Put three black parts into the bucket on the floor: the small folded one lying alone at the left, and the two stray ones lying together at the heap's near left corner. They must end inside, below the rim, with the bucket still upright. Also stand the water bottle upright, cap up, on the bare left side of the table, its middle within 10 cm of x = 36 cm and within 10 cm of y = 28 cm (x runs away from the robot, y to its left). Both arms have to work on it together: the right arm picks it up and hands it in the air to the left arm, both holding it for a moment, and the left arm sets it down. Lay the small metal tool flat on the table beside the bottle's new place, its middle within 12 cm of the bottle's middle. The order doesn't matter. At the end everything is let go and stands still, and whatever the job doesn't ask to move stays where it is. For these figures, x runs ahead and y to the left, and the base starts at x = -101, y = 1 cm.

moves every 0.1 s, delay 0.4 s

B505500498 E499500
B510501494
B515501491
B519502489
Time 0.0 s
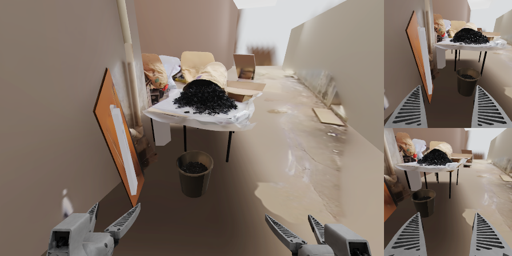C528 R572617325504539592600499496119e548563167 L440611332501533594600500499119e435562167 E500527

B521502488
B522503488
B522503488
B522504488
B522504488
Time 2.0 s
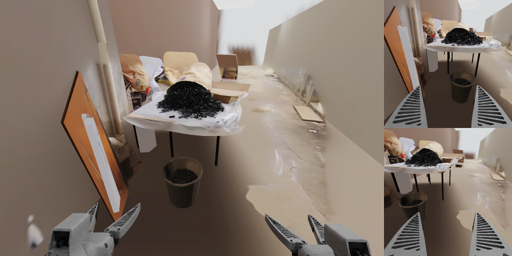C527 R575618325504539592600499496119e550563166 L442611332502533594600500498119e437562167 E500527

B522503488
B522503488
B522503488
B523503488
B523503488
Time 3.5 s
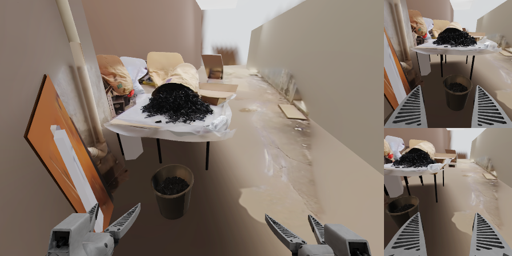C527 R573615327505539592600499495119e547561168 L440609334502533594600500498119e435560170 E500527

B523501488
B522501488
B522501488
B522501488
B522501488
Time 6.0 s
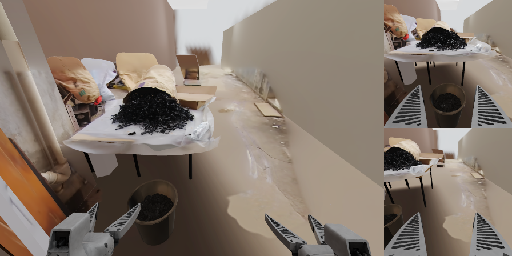C528 R573617324504539592600499496119e549563165 L441611331501533594600500499119e436562166 E500527

B522501488
B523501488
B523502488
B523502488
B523502488
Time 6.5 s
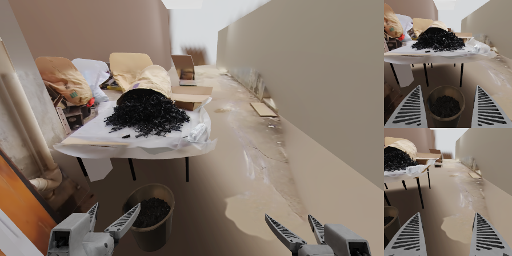C527 R574619324504539592600499496119e550565165 L442613330501533594600500499119e438564166 E500527

B523502488
B523501488
B523501488
B523501488
B523502488
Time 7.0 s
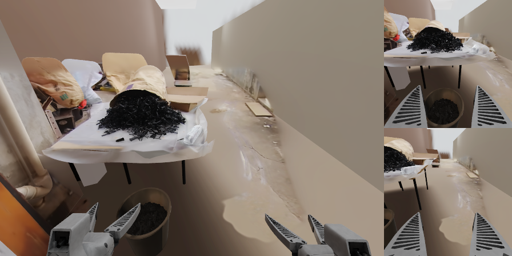C528 R570624323504539592600499496119e546570164 L438618330501533594600500498119e433569165 E500527

B523502488
B523502489
B522502488
B522502488
B522501488
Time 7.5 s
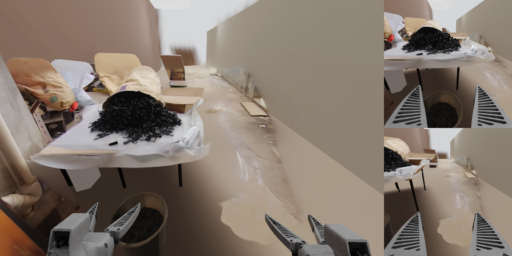C527 R573617326504539592600499496119e549563167 L441611333501533594600500498119e436562169 E500527

B523501488
B523501488
B523502488
B523502488
B523502489
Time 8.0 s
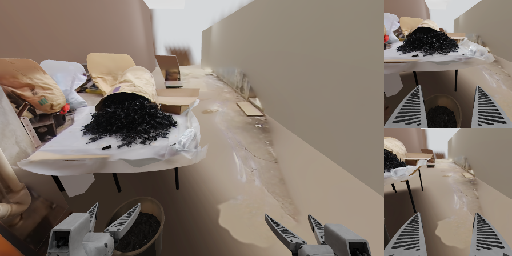C527 R572618326505539592600499495119e546564168 L440612334502533594600500498119e433563169 E500527

B523502489
B523502489
B523502488
B523502488
B523502488
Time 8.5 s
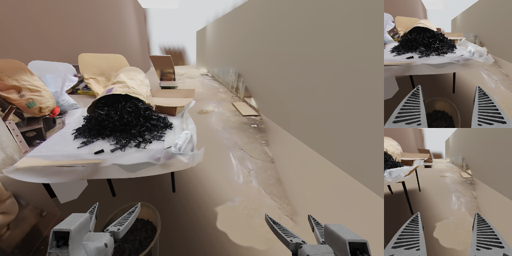C527 R575618328503539592600499498119e553564168 L442612332500533594600500500119e440563168 E500527

B523502488
B523502488
B522502488
B522501488
B522501488
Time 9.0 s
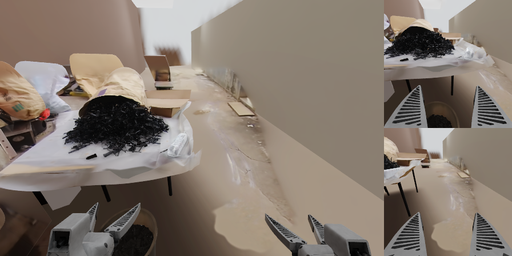C527 R573616329503539592600499497119e550562170 L441610335500533594600500499119e437561170 E500527

B523501488
B523502488
B518502492
B513501495
B508501498
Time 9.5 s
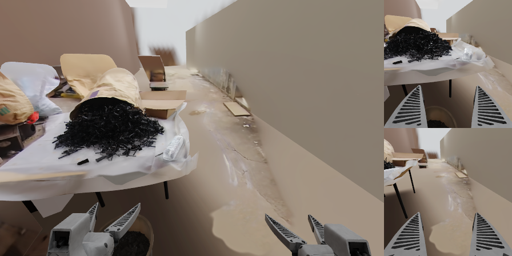C527 R573617324505539592600499495119e548563165 L441611332502533594600500498119e435562167 E500527

B505500499
hold
hold
hold
L494499502500499498460
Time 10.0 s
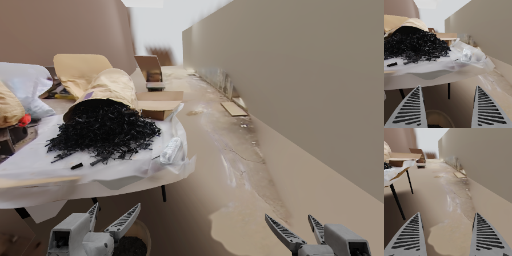C527 R574615329504539592600499496119e550560170 L442608336501533594600500498119e437559171 E500527

L488498504500498497460
L474495509501495493470
L463494514502493489494
L452492518503490487500e502531516
L446492520502489485500e495536522
L446493525501489488500
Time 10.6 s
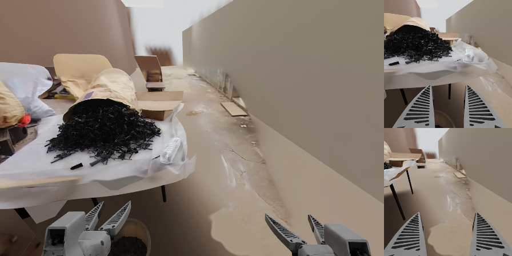C527 R574615329504539592600499496119e550560170 L438608337500533594600497501073e437562172 E500527

L449493529501489490500
L452496535498487496500
L455499540495486501500e475553566
L459497546494487505500e471548580
L459498549493487507500
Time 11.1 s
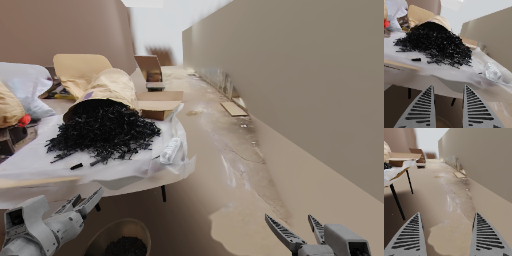C527 R574615329504539592600499496119e550560170 L412605346491533594595475518068e437578184 E500527

L462497551493486507500
L459496550492485508500
L463496545493487507500e483506581
L467496540494489506500e486498567
L475497527496493505500
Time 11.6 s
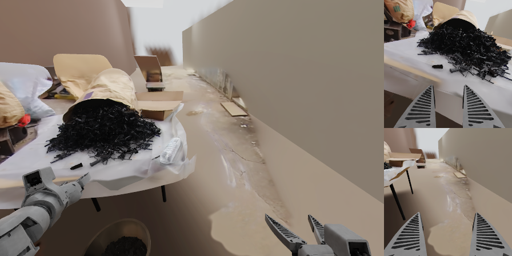C527 R574615329504539592600499496119e550560170 L391608363468542585589481542068e429601215 E500527

L485497518498495503500
L492499508499497501500
L497498503
hold
hold
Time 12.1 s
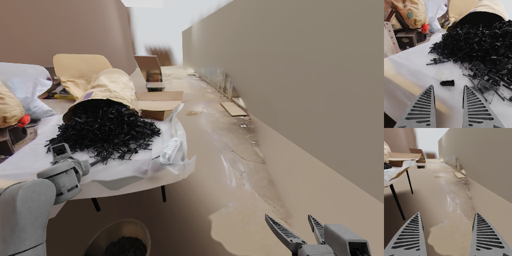C527 R574615329504539592600499496119e550560170 L374609384446547570578499562068e424605252 E500527

hold
R500497498500500500495 L497504502
R500495495500500500495 L495506505
R496491495500498499490 L490510511
R492487498501497497490 L487514515500499501500
R481486511502492492490 L487513515e497498506
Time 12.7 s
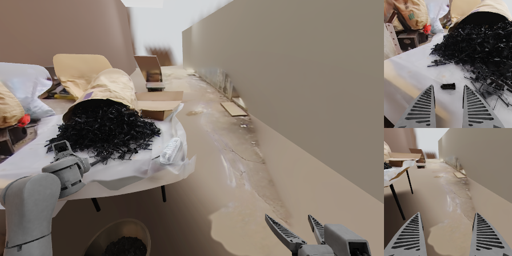C527 R574614329504539592600499496118e550560170 L373609385444547568577499563068e423605256 E500527

R472486523502488489490 L488510514e498498507
R463487538503484486490 L493508511
R457488548503481484493 L495505508
R454486552504479483500 L497503505
R455484553505480482500 L498502503
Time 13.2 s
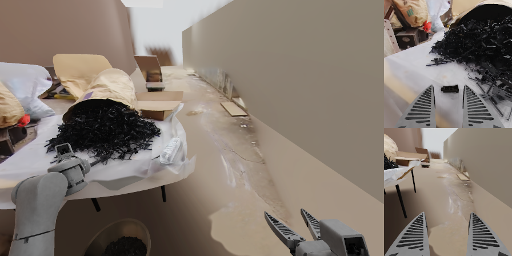C527 R569610330500538593600491504098e555561171 L367615391443547567577501564068e421603257 E500527

R457486553505480482500 L499502502
R459486554505480482500
R461485554505481481500 L500501500501500500495
R463483554505481481500 L501500500501500500495
R468483550505482480500 L501501500500500500490
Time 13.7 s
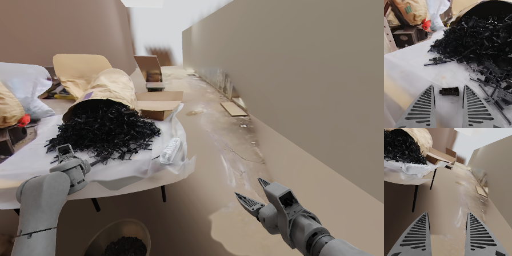C527 R547606353479538590587464535088e579590197 L365617393443547567577500564068e420603258 E500527

R470485544505483480500 L501500501500500500490
R475485536505484480500 L500500500500500500490
R479485530504485479500 L500500500500500500490
R481484527504485479500 L500500500500500500490
R482481528505485479500 L500500500500500500490
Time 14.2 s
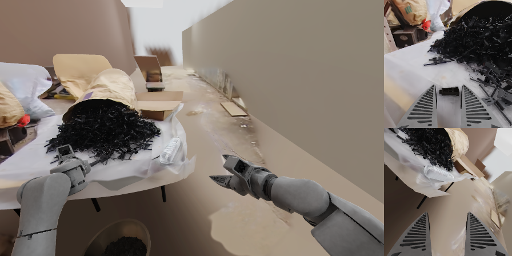C527 R524603376461544581554440559088e600598246 L365618394443547568577500564056e420603258 E500527

R479481526505485480500 L500500500500500500490
R477481525505484480500 L500500500500500500495
R475481524504484480500 L500500500500500500495
R474482523504484480500 L500500500500500500495
R472482522504483481500 L501496499500500500505
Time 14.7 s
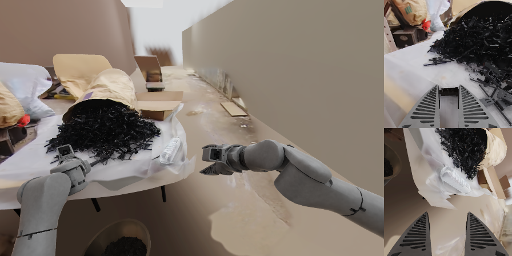C527 R512603385457557570514428568088e608584279 L365617394443547568577500564044e420603258 E500527

R471485520503483480500 L502491499
R471487519503483480500 L502481497
R470487519503483480500e467453536 L504473496
R471490518503483480500e464448533 L504477497
R471483520503483480500 L503483499
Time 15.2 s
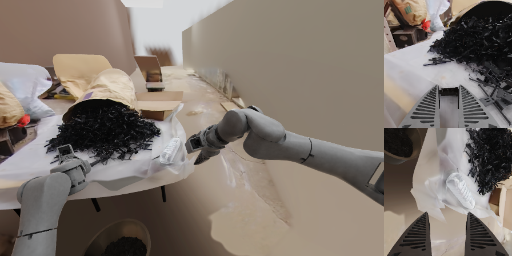C527 R499600395462572558464431562088e598565305 L365617393443547568577500564044e420603258 E500527

R470486517502483480500 L501491500
R469491515502483480500 L501496500
R472493512502484482500e448459510 L500498500
R475494509501486483500e449461504
R480486511502490489500
